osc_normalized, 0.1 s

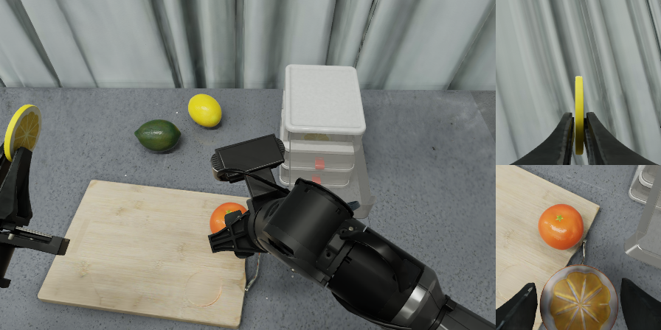R 282 -8 180, 51 13 -85, 36 -93 7, 55. L 247 233 348, 89 -21 39, -13 -96 -23, 5. Camera 2 4 653, 62 2 -78, 3 -100 0

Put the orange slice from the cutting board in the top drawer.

[0.104, -0.106, -0.001, -0.001, 0.005, -0.102, 0.06, 0.000, 0.000, 0.000, 0.000, 0.000, 0.000, 0.99]
